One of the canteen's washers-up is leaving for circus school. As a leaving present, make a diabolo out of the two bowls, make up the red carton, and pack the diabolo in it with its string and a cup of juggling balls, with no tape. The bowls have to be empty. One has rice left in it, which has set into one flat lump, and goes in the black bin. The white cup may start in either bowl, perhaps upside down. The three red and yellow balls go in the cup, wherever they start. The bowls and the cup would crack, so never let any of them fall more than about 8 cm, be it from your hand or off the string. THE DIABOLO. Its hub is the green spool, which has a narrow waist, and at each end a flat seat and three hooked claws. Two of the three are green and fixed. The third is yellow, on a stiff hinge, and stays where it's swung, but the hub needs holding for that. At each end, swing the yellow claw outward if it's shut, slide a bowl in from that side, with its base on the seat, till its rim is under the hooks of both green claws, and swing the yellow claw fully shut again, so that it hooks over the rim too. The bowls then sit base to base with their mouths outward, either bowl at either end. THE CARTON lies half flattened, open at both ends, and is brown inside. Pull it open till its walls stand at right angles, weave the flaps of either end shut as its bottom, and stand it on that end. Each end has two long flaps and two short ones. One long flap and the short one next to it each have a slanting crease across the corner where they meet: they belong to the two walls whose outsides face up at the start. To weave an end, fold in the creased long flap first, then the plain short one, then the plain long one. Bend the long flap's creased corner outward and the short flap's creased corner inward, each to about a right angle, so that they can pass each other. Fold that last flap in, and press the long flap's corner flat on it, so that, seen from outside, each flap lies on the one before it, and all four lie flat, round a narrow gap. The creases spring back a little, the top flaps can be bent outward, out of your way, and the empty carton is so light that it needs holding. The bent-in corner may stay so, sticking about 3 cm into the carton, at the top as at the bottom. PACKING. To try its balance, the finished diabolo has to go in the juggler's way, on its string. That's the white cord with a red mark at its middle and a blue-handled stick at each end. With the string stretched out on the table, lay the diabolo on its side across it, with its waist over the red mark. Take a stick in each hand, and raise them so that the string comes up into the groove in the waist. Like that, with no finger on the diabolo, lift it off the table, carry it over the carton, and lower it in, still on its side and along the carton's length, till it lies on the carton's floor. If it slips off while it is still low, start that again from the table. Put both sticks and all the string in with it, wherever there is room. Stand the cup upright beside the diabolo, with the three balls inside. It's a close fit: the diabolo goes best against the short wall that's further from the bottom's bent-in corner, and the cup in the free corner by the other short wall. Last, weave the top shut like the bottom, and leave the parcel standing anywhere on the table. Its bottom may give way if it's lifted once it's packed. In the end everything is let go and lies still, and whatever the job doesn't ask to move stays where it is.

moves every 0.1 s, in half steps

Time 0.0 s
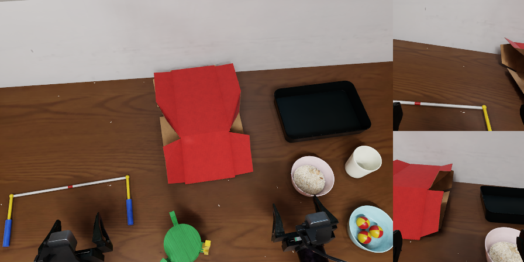C561 R555683305483508598598503517091 L432682299486505599597483515091

R518508500488508505500 L518484500487510507500
R534514497475518512500 L536468499477520512500
R547506496468524517500 L552444500474528520500
R551480496476528522500 L560428503480534524500
R552474496478530524500 L560436503478536526500
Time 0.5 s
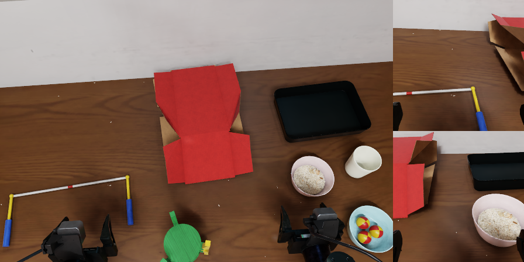C561 R562691304494530595599511502091 L439680298498526597600492504091

R551482496476530526500 L556444505478536528500
R548484498478530526500 L558446505478536526500
R544482500480530526500 L558450505480538526500
R542484500479530528500 L558454505480538526500
R544484502481532529500 L558456505482538527500
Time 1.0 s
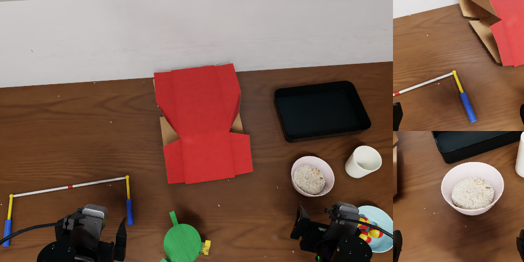C561 R572694301509552585594523476091 L451675297514549586598506481091

R544484502483532529500 L560460505482538527500
R544484502483534529500 L558462507482538525500
R544484504483534529500 L556466507484538525500
R544484506486534527500 L556468507486540525500
R546486506486536527460 L558470503486540525500
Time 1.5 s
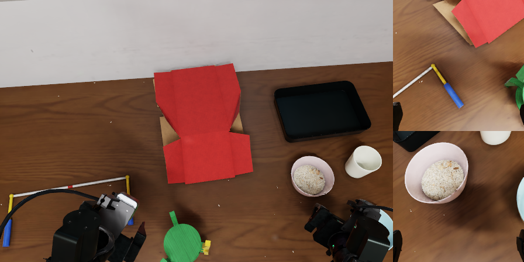C561 R581698299517570569580531449081 L462672296524568569588515455091

R546486506486536527460 L560472503486542525500
R548486506486536527476 L560474503488542523500
R547486508488538525494 L560478501488542523500
R547486508488538523500 L560480497488544523500
R547488508486538523500 L563482495488544523500
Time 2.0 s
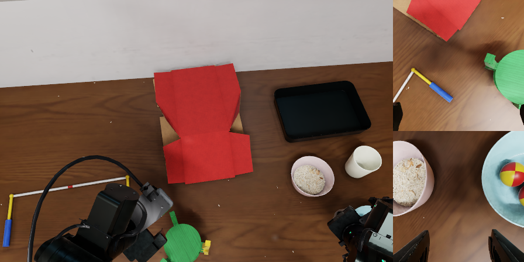C561 R589701297517585550559532426047 L473672295527583549569518430091

R552488506486540523500 L563490493488544521500
R554490507486540521500 L563492491490544521500
R553488509488542519500 L561496489488544521460
R553490509486542519500 L561500489488544521460
R556492507487544517500 L561506491488544521467
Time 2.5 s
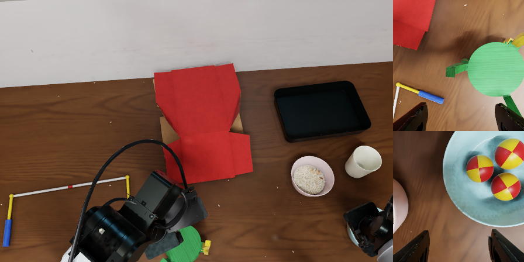C561 R596703295511595530532525409047 L485675291523593528544516412048

R558494507485544515500 L563508489488546521485
R560494505483546515500 L563512487486546521493
R560496503483546515500 L563516485486546521500
R560496503483544511500 L560520483488544519500
R554496505485540509500 L554518483491540515500
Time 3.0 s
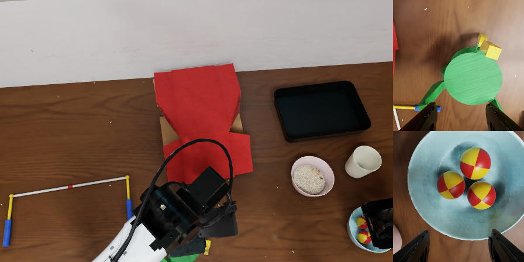C561 R604705295502599512504512401047 L495680286513599510516508402038

R548494506488534505500 L543514486491534511500
R538492505494524499500 L531504495496522506500
R534492505496520498500 L527504494498518504500
R532492503494518499500 L525504490498518504500
R534492505494516499500 L525506488496518506500
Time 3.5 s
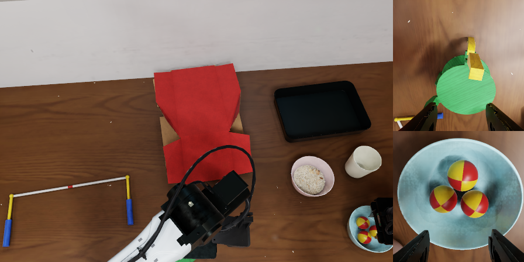C561 R607706294499600506491506401047 L500683284509600505504505400038

R532494505494516499500 L523506490496516506500
R530492505496514498500 L523506494498516504500
R530494505494514497500 L523504492498514504500
R530494505494514497500 L523504492498514504500
R530494505496512498500 L519504494498512504500
